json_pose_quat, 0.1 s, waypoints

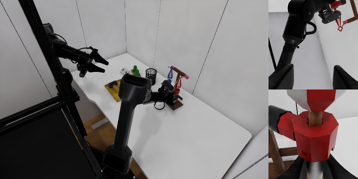R 480 -183 105, 92 -21 -34, -22 -98 0, 18. L 157 32 326, 63 -70 -34, 77 56 29, 41. Camera -83 -512 696, 46 59 -67, 79 -61 0
{"right": {"position": [0.480, -0.183, 0.105], "rotation": [0.065, 0.813, -0.088, 0.572], "gripper": 0.018}, "left": {"position": [0.157, 0.032, 0.326], "rotation": [0.556, 0.445, 0.686, -0.147], "gripper": 0.041}}

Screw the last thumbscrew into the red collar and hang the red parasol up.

{"right": {"position": [0.485, -0.183, 0.103], "rotation": [0.062, 0.813, -0.087, 0.572], "gripper": 0.000}, "left": {"rotation": [0.550, 0.445, 0.691, -0.146], "gripper": 0.040}}
